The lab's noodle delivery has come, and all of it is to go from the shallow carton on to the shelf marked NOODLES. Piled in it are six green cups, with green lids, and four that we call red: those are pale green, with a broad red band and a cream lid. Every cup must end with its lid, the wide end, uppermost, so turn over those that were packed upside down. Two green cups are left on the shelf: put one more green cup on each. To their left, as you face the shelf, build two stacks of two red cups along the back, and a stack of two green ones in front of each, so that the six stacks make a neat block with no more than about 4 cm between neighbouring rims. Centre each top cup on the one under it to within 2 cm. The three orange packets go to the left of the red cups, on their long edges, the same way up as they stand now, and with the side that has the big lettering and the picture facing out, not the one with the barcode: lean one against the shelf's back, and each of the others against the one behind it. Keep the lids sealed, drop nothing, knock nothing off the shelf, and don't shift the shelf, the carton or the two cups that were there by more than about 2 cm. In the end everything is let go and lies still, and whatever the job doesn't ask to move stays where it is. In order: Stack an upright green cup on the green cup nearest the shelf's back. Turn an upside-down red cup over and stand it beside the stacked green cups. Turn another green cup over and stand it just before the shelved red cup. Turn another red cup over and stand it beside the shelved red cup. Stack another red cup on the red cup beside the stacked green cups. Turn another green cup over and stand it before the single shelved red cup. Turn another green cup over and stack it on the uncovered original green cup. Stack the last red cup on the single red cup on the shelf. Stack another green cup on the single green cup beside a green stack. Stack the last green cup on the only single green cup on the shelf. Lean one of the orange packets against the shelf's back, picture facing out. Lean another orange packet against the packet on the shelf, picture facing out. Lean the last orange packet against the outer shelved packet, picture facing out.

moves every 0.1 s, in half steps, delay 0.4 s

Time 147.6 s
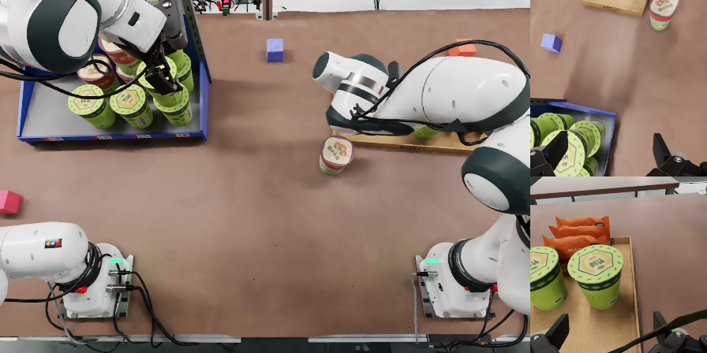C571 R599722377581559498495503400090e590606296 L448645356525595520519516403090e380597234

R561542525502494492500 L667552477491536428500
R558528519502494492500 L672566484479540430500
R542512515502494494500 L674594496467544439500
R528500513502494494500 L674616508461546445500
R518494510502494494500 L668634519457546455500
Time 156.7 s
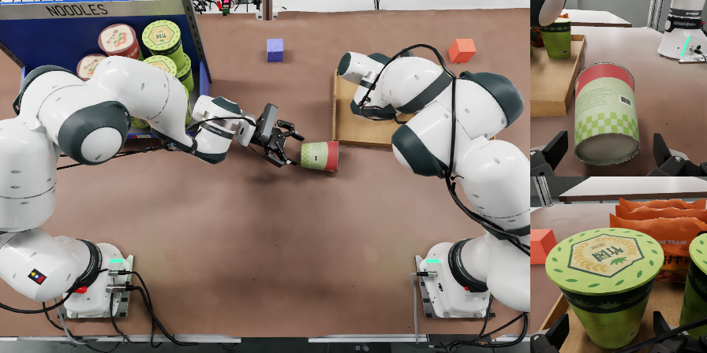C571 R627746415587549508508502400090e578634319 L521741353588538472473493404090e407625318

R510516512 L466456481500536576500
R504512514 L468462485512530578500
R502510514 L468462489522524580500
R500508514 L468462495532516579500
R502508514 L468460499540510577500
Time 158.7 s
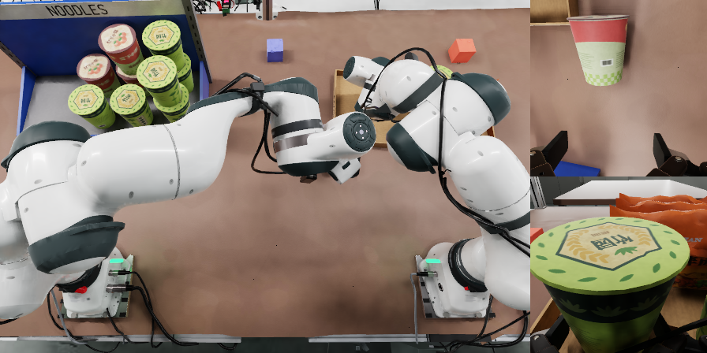C571 R634752417589545505506499400090e578640324 L516712337481593531492530405090e421612276

R500496498 L565590559514502498500
R500496498 L563586559512502500500
R500496498 L557582557510502500500
L543570551508502498500
L531558545506502498500
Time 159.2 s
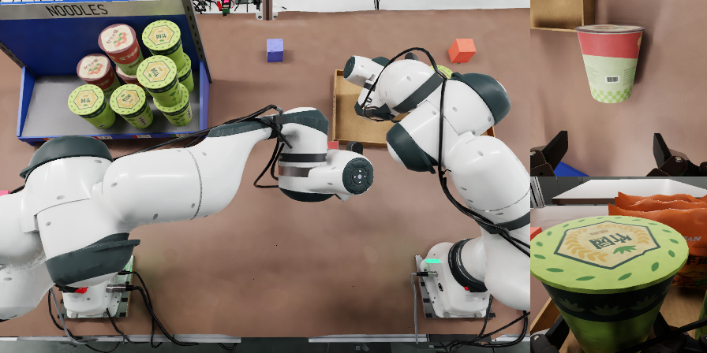C571 R634752416589545505505499400090e578640324 L521723339483588545498545411090e427617273

L523534534506502498500
L517514524
L518502516
R502502496 L516496512
R502502496 L514498510
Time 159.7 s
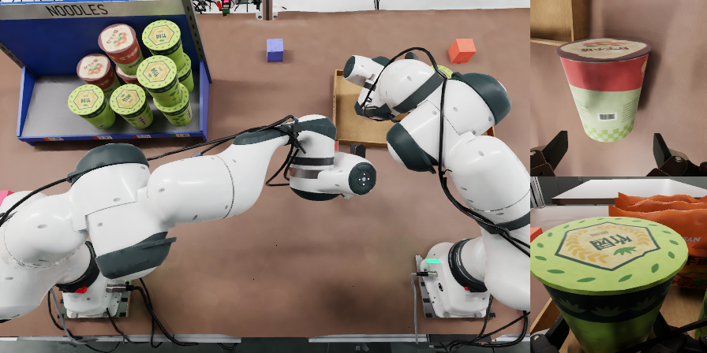C571 R634752416589545505505499400090e578640324 L526737346483586548497548412090e435629276

R500502496 L510500510
L508502510
L508502510
L506502510
L504500508
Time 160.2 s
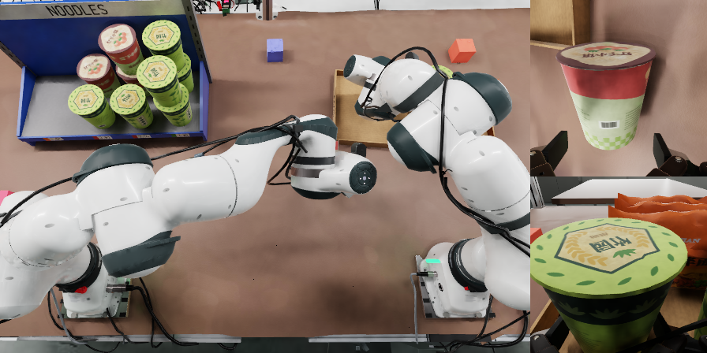C571 R634751416589546504505499400090e579640324 L527738347483586548497548412090e436631277

L502500506
hold
hold
hold
hold
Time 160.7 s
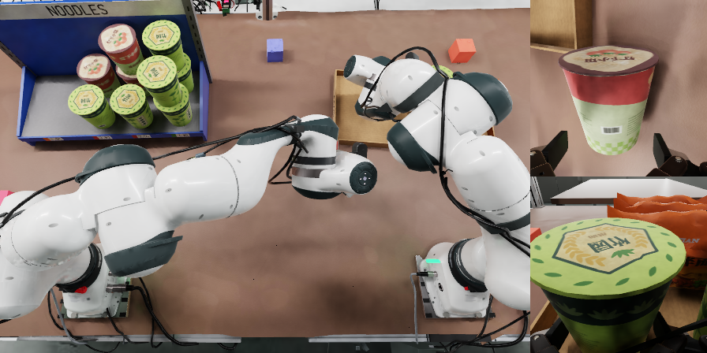C571 R634751416589546504505499400090e579639324 L529738348484586549497549413090e437632277

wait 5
R506500500
R512500500502502498500
R512500500
R510498502
R510498504
R510498504
R508498504
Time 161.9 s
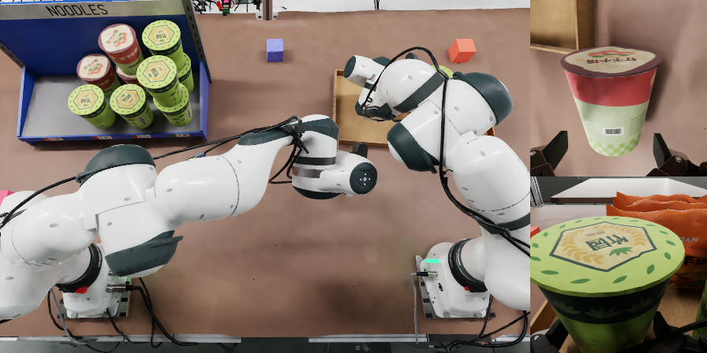C571 R634752416589546504505499400090e579639323 L529738349484585550497550413090e437632277

R506500502
R504500502
hold
hold
hold
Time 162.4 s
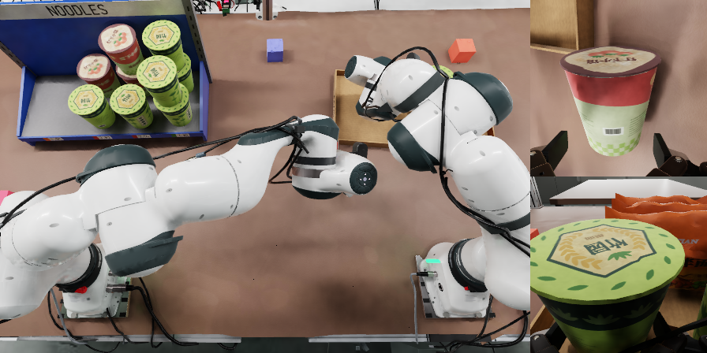C571 R635752416589546504505499400090e579639324 L529738349484585550497550413090e437632277

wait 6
L494514508
L492528516500500498500
L489542526
L489552528500500496500
L492548524
L496544520
L500538518
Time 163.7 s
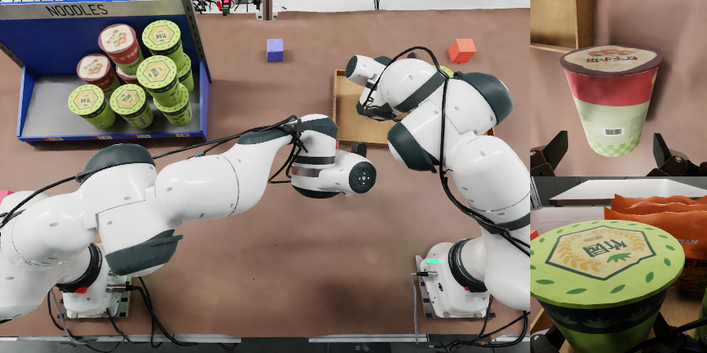C571 R635751416589545504504500400090e579639324 L528739349484585550497550413090e437632278

L502532516
L502528514
L504526514
L504526516502502498500
L504526516
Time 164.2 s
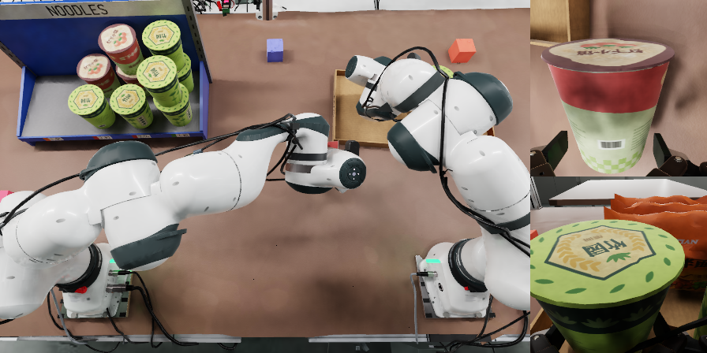C571 R635751416589545503504500400090e579639324 L526746353485586549498549413090e437634280

L504524516
L502520512
L504516508
L504512506
L504510506
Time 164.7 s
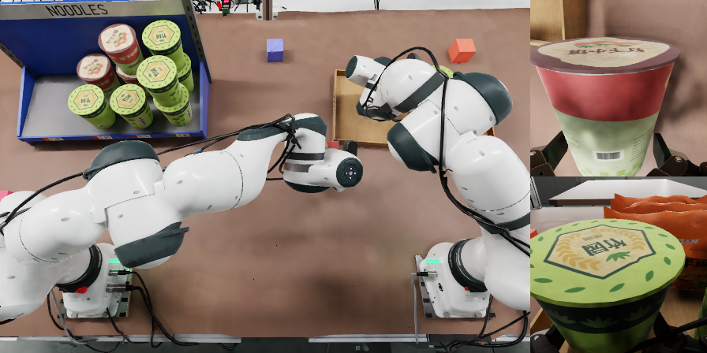C571 R636752415589545504504500400090e579640324 L526749355486586549498549413090e438635281

L504510506
L504510506
L504508506
L504504506
L504500506
L504498504
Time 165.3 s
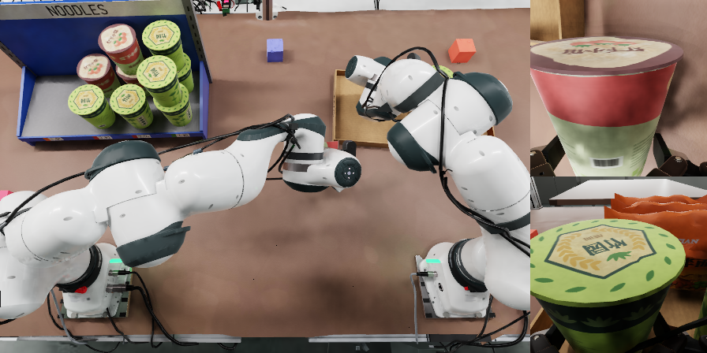C571 R635752416589545504504500400090e579640324 L526751355486586549498549413090e438636281

L504496502
L504496502
hold
hold
hold
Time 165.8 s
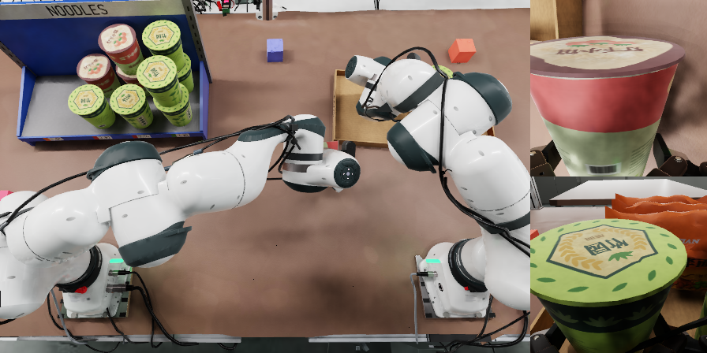C571 R635752416589545504504500400090e579640324 L526752356486586549498549413090e438637281

hold
hold
hold
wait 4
L498500498498498500460
L498500498498498500460
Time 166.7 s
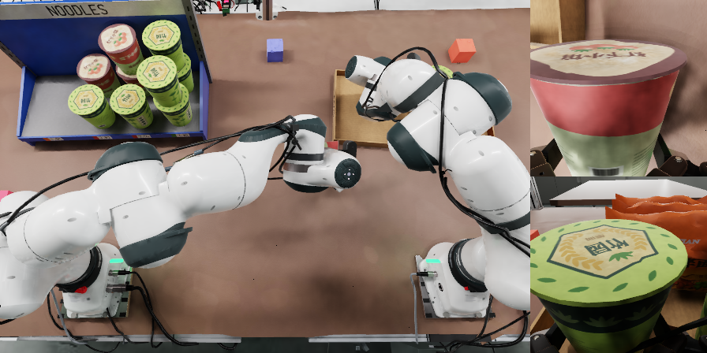C571 R635752416589545504504500400090e579640324 L526751356487586550497550413090e439637281

L498500498498498500460
L498502496498500500460
L498486496498500500460
L498468496498500500460
L490440500496498500490
L482412502494496502490
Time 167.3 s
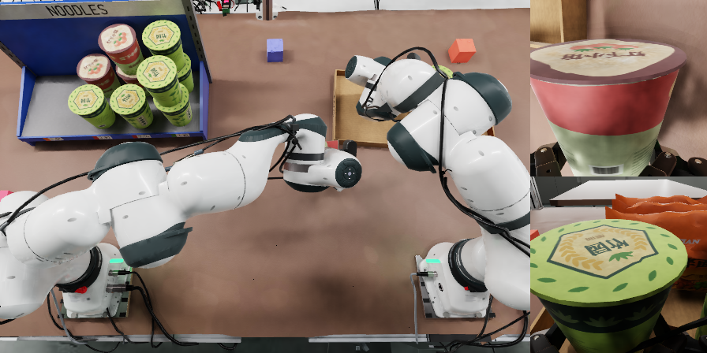C571 R635752416589545504504500400090e579640324 L526751356486585550498550414079e439637281

R500500500500500500460 L454384509486492504490
R500500500500500500460 L430368515476490506490
R500500500500500500460 L402356520466486505490
R500502498500500502460 L379352524458484505490
R500486498500500502460 L370352519452484501490
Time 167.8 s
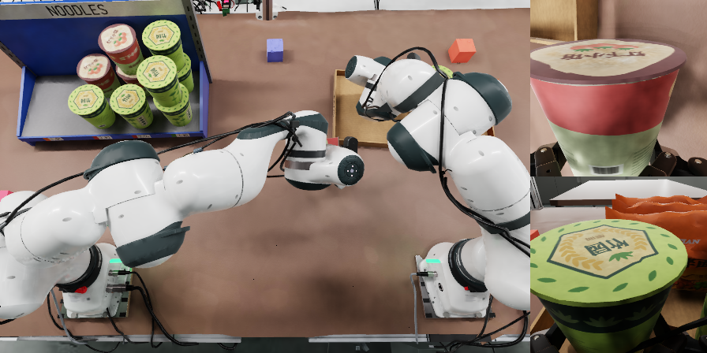C571 R635752416589545504504500400090e579640324 L525745357484585550499550414079e437634281

R500470498500500502460 L370352513450484499490
R496446498 L372354509448484493490
R488424498 L378356505446486489490
R464410495 L380360508446486481490
R442404491 L384362514449486475490
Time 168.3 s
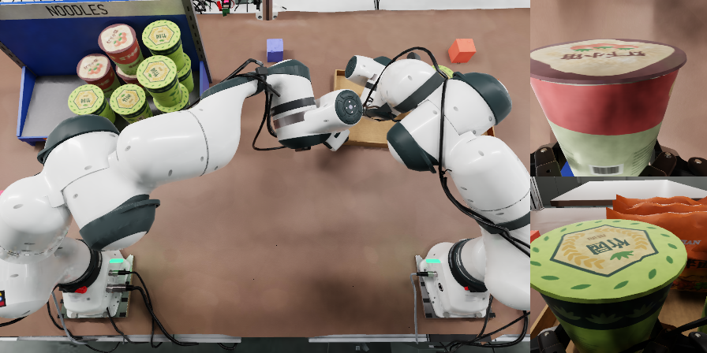C571 R636751416589545504504500400080e579639323 L508719365474591531509535407079e426620286

R406408492494500504490 L382364520451486469490
R380414494494500504490 L379368524453486463490
R354428481492500504490 L373376529459486457490
R339444465492502506490 L369382533463486451490
R329462436492498508490 L363394535469486445490
